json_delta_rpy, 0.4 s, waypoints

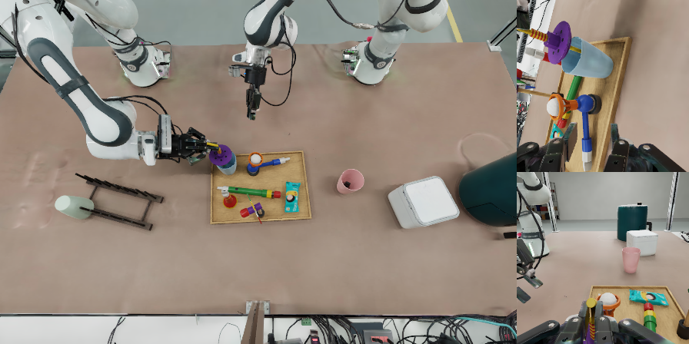R 477 -132 207, -12 94 -31, 99 12 0, 7. L 316 -15 144, 74 -12 -66, -67 -26 -70, 37. Camera 829 28 933, -34 -2 -94, 0 100 -2

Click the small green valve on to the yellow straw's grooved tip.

{"right": {"position": {"x": 4.0, "y": 6.7, "z": -12.2}, "rotation": {"roll": 1.1, "pitch": -0.6, "yaw": 0.6}, "grip": 0.00}, "left": {"rotation": {"roll": 0.0, "pitch": -0.1, "yaw": 0.0}, "grip": 0.43}}
